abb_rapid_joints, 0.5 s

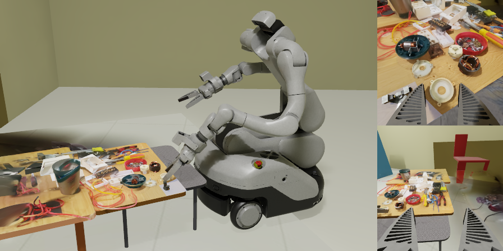R joints -126 3 13 -166 9 -25 7, 336 -268 238, 91 1 -42, 0 -100 -1, 119. L joints 49 20 17 -116 -22 69 2, 551 107 24, 59 -26 -76, -40 -92 0, 80. Camera 1018 1690 864, -32 -88 -34, -94 34 0
T_ROB_R: MoveAbsJ [-126.0,2.9,12.8,-166.3,9.3,-25.0,6.7], vmax, fine, tool0;
T_ROB_R: g_MoveTo 118.5;
T_ROB_L: MoveAbsJ [48.6,20.3,16.6,-115.7,-22.3,69.4,1.7], vmax, fine, tool0;
T_ROB_L: g_MoveTo 79.6;

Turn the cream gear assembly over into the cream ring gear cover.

T_ROB_R: MoveAbsJ [-111.8,-3.4,8.1,-166.6,7.3,-42.8,3.0], vmax, fine, tool0;
T_ROB_R: g_MoveTo 108.4;
T_ROB_L: MoveAbsJ [48.9,19.3,10.3,-120.2,-26.7,75.4,-0.6], vmax, fine, tool0;
T_ROB_L: g_MoveTo 76.0;
